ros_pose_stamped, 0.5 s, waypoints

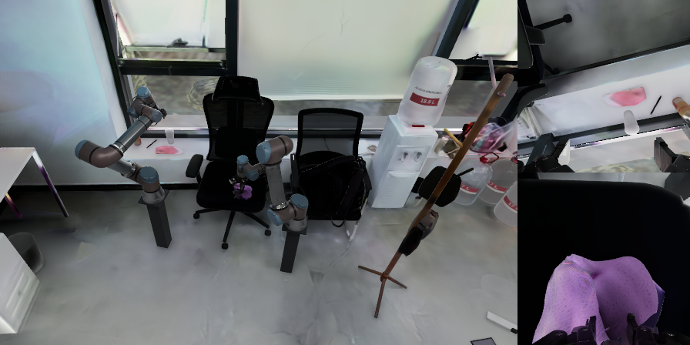R 248 -79 129, 0 0 -100, -99 -15 0, 33. L 377 566 588, 48 2 -88, -1 100 2, 87. Camera -1464 -446 1932, 73 11 -68, 19 -98 5
right_pose: {position: {x: 0.2483, y: -0.0792, z: 0.1286}, orientation: {x: 0.759, y: -0.651, z: 0.002, w: 0.001}}
right_gripper: {position: 0.0331}
left_pose: {position: {x: 0.3772, y: 0.5662, z: 0.5882}, orientation: {x: -0.005, y: 0.969, z: 0.009, w: 0.248}}
left_gripper: {position: 0.0873}

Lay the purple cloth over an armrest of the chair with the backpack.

right_pose: {position: {x: 0.2685, y: -0.0828, z: 0.1793}, orientation: {x: 0.727, y: -0.686, z: 0.003, w: -0.026}}
right_gripper: {position: 0.0000}
